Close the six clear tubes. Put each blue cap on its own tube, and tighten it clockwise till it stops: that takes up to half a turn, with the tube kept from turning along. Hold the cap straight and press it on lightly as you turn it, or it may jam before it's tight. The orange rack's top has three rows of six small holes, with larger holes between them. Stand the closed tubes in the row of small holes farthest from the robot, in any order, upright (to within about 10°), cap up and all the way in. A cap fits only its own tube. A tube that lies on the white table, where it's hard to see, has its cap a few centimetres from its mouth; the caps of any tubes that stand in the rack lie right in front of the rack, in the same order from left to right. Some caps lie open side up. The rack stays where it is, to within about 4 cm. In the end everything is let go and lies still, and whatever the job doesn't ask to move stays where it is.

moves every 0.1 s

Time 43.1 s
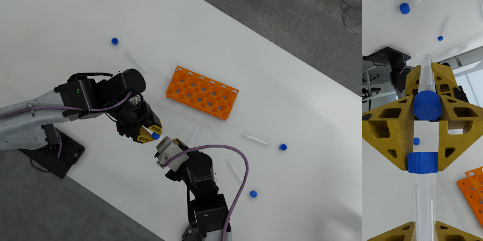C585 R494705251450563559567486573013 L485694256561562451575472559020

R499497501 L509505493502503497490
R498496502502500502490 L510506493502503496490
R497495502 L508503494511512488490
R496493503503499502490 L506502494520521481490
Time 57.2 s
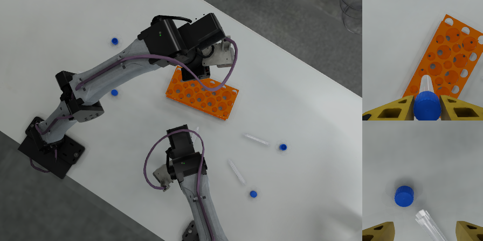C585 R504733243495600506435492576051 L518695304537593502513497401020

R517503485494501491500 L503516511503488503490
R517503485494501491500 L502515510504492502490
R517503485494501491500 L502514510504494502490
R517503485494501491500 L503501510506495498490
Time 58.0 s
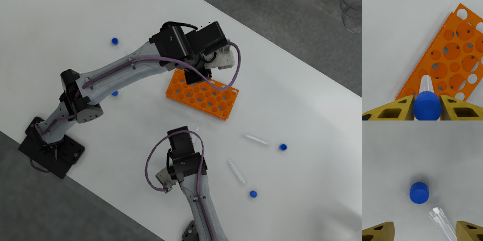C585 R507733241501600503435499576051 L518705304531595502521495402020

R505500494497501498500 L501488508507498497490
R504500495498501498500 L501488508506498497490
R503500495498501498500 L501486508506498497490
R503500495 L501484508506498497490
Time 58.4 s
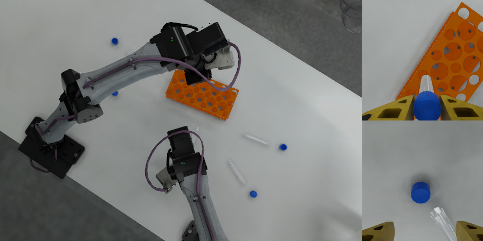C585 R508733241502600502435499576051 L518706304531595502521496402020

R503500495 L501484508506498497490
R503500495 L501484508506498497490
R503500495498501499500 L501484508506498497490
R503500496 L501485508506498497490
R502500497 L500486507505498497490
R502500498 L500488506505498497490
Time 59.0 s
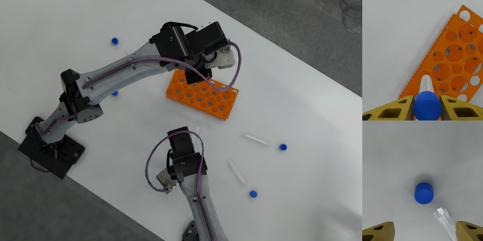C585 R508733240502600501435500576051 L518705305532595504521497402020

R501500498 L500488506505498497490
R501500498 L500488506505498498490
R501500498 L501489505504498498490
R502499498 L501489505504498498490
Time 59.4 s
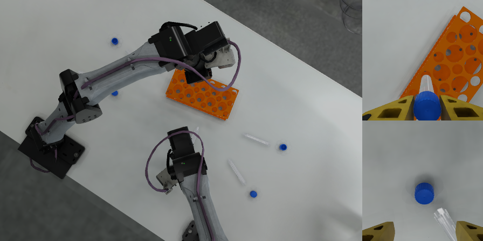C585 R508733240502600501435500576051 L518704305532595505521497402020

R502499498 L500490505504499498490
R501499498 L500492505504499499490
L500492505504499499490
L500492505504499499490
L499492504504499499490
L499493504504499499490
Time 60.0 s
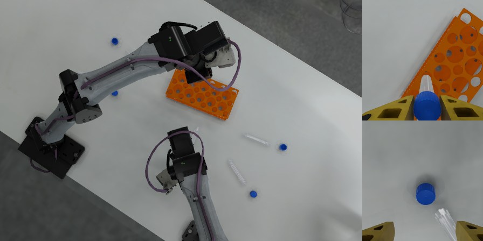C585 R508733240502600501435501576051 L518704305533594505522498402020

L500493504503499499490
L500493503503499499490
L500493503503499498490
L500493503503499499490
L500494503
L500493503
L500493503
L500493503
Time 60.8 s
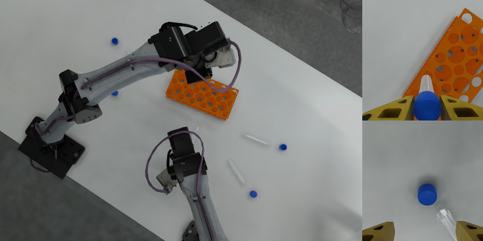C585 R508733239503600500435501576051 L518704306532594506522499402020

L500493503
L499493503
L500493503
R497507500 L500497501
R495514499 L500499499501499500490
R494516499 L500501499
R493517502 L500501499
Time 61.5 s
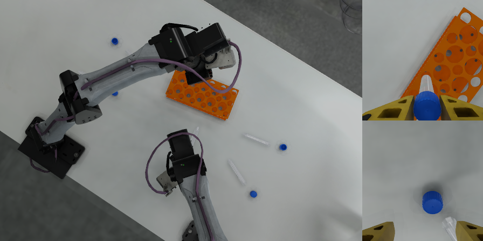C585 R508736237503600500436502577051 L519705305532595506522499402020

R493516504 L500503500
R495517505 L500503500
R495515504 L501498501502499498490
R496515504 L502494502503499498490
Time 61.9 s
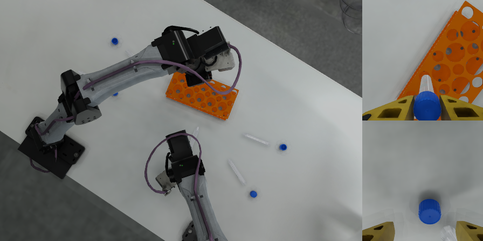C585 R507739238502600501436501577051 L518708304530595505522498402020

R496515503 L501492502503499498490
R497516503 L501492502503499498490
R497516502 L501492503502499498490
R497513502 L501492503502499498490
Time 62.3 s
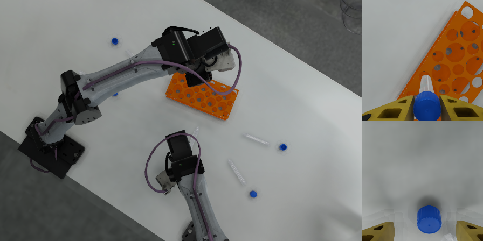C585 R507741238502600501436501577051 L518708304530595505522499402020

R497510502 L501492503502499498490
R497508502 L501492503502499498490
R497508502 L501492503502499498490
R497508501 L501492503502499498490
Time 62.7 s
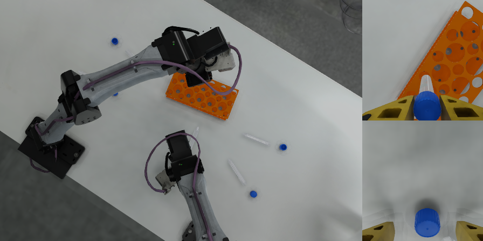C585 R507742238502600502436500577051 L518708304530595505522499402020

R498506501 L501492503502499498490
R499505501 L501493502502499498490
R499504501 L500494502
R499504501 L501495501
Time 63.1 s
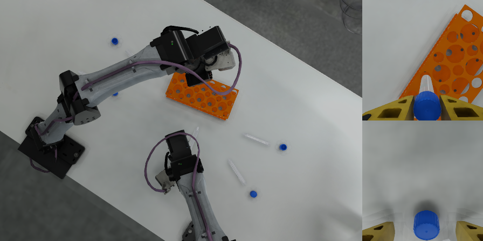C585 R507742238502600501436500577051 L518706304532595507522499402020

R499504501 L500498501
R499504501
R499504501
R499504501
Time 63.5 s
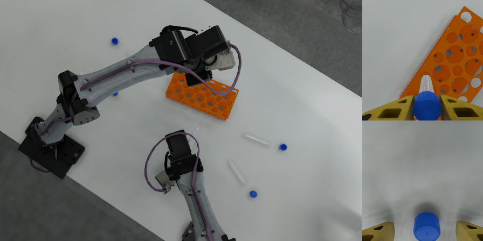C585 R507743238502600501436501577051 L518705304532595507522499403020

R499502501
hold
hold
L499502500
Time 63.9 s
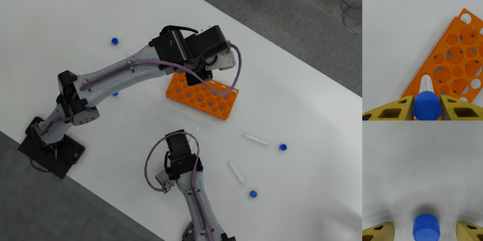C585 R507743238503600501436501577051 L519705305533594507522500403020

L499503500
L500502500
hold
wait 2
R500500500500500500492 L500505500
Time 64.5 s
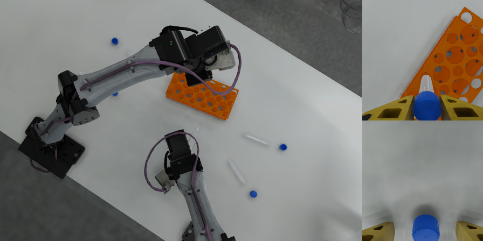C585 R507743238503600501436501577050 L519705305532594507522500403020

R499500501500500500492 L500509501
R500500501500500500484 L500514501
R500500501500500500484 L500515501
R500499501500500500484 L501514502
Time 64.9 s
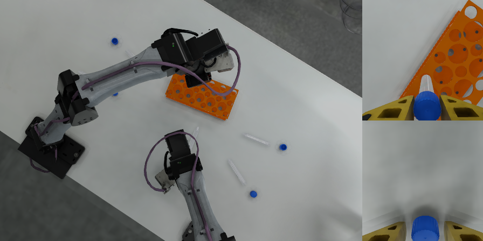C585 R506744238503600501436501576029 L518710304531595506522499403020

R500499500500500500484 L501514502
R500499500500500500484 L502514502
R500499500500500500487 L502514502
R500493500500500500487 L502511502
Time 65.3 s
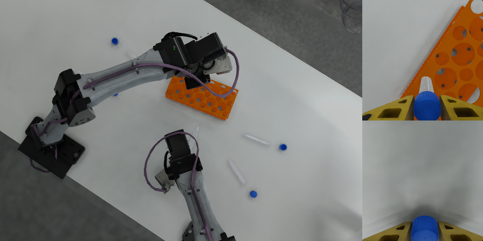C585 R506744238502600501436501576020 L518716304531595506522499403020

R500488500500500500492 L502507502
R500485500500500500492 L502502502
R500482501500500500492 L502500502
R500482501 L501500502
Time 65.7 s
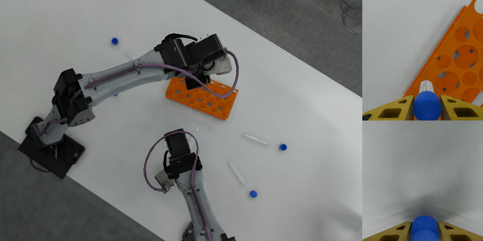C585 R506742238503600499436503576020 L518717304532595507522500403020

R500481501 L500502501
R500481500 L499503501
R500480501 L499503501
R500482501
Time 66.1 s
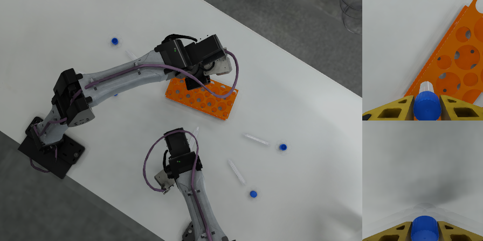C585 R506740238503600498436503576020 L518718304532595507522500403020

R500485501
R500488501
R500489502
R499489502
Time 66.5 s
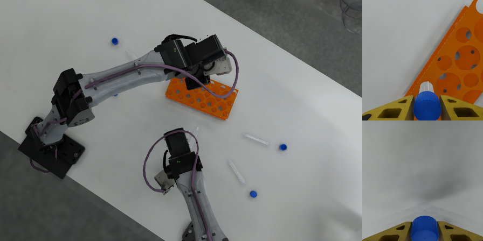C585 R507739238504600498436504576020 L518718305532595507522500403020

R499489503
R499489503503500501490
R499489503503500501490
R499489503503500501490
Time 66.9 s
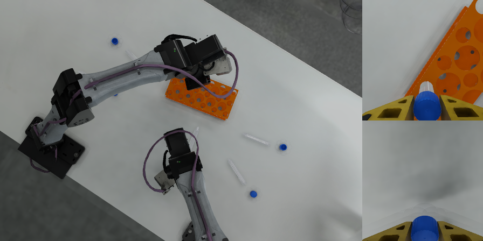C585 R507739238504600498436504576020 L518718305532594507522500403020

R499489503503500501490
R499489503503500501490
R499490503
R500494502
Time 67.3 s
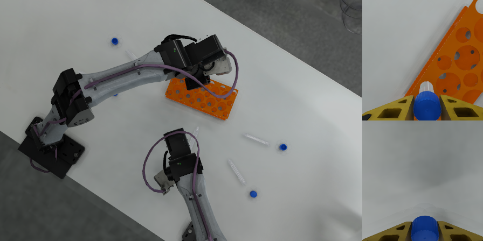C585 R506737238503600500435502576020 L518718304532594507522500403020

R500498500
hold
hold
R498486504506499501490 L500500500500500501521
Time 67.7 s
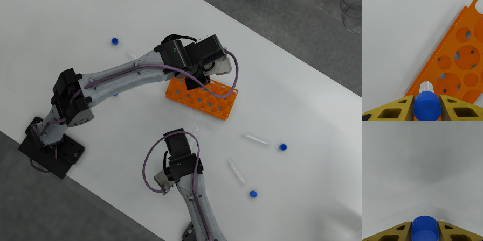C585 R506736239503600501435501576020 L518718304532594507522500403023

R496472509512498502490 L500500500500500501521
R494462512516498503490 L500500500500500501515
R494457512517498503490
R494458511517498503490
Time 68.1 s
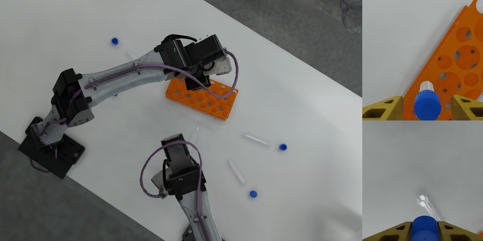C585 R504723242499598517434486574020 L518718305532595507522500403040

R495461509516498502490
R496460506516498503490
R497458506517499503490 L500503500
R498457506517499503490 L499504500
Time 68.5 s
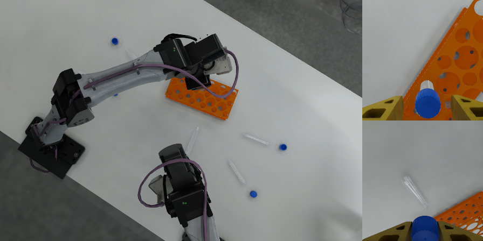C585 R503712242495595531433474569020 L518717305532594507522500403040

R498456503518499504490 L500498500
R498455503518499504490 L500491500
R499455501518499504490 L500485500
R500454500518500505490 L499486500
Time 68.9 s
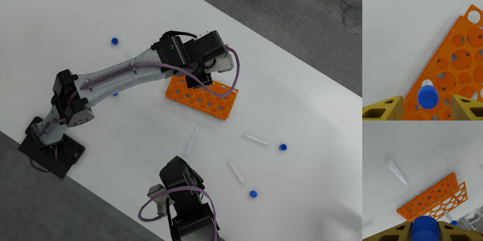C585 R502695240490586549433457561020 L519710305534594508522501403040

R501454498519500505490 L497490499498500503500
R501454496519500505490 L496494498498500504500
R502453494519500505490 L497499495497499505500
R504453493519500506490 L497503492496497505500
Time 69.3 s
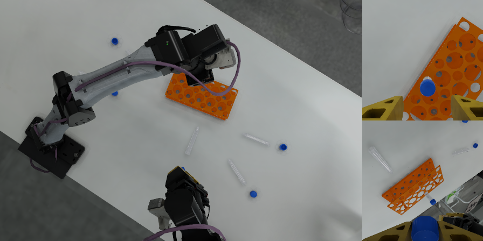C585 R503681236484575564435443551020 L519702305536593509523501403040

R505454492519501506490 L497504490496496505500
R503467497514501505490 L498508491496496505500
R503467496514501505490 L500514485495493505513
R505466494514501505490 L501520481493490506513
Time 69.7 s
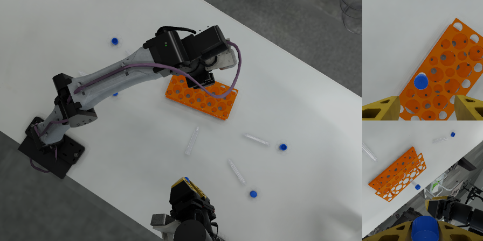C585 R505671231481564574438434542020 L519699302536593509527499404049

R507459489517501507490 L501524476492487508507
R505465492515501506490 L501523481493489507500
R507464490515501507490 L501525481493487508500
R508464488516501507490 L500525480493485508500
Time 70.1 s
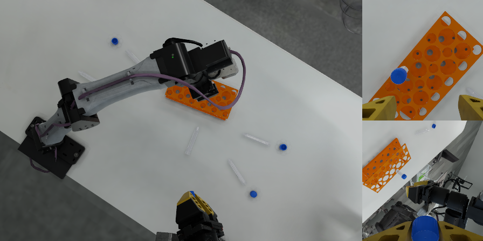C585 R509660225477552582442425531020 L519701295531595507536495407052

R510462486517502507490 L500525477493483508500
R508467490514501506490 L500523480494486507500
R504476498510502505490 L499527474494483508500
R501486506506502503490 L497532470493478510500
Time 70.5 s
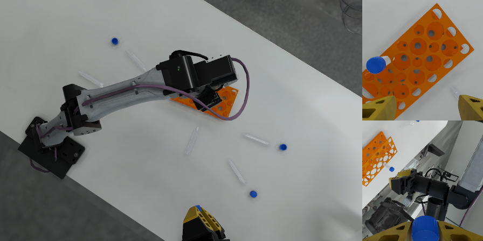C585 R511653219474542587446419522020 L520703289528596506546492412052

R499492508504502502490 L496531476494482510500
R499492508504502502490 L495536472495480511500
R498492508504502502490 L493540472495478511500
R498492508504502502490 L492539478496480511500
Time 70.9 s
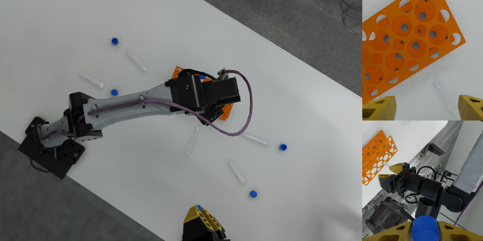C585 R511653219474542587445419523020 L519709278519598505563491423052

R499492508504502502490 L492540475497479510500
R498492508504502503490 L493539473498477509500
R498492508503501503490 L492538477499479509500
R498492508504501503490 L492535477500479507500
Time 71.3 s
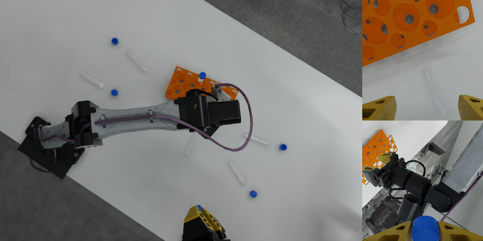C585 R512653219475542587445419523020 L517716269512599505576494435052

R497492508504501503490 L492534481501480506500
R496492507504500502490 L490534484501481507500
R496492507504500502490 L492527487502484505500
R496492507504501503490 L494523491502487504500
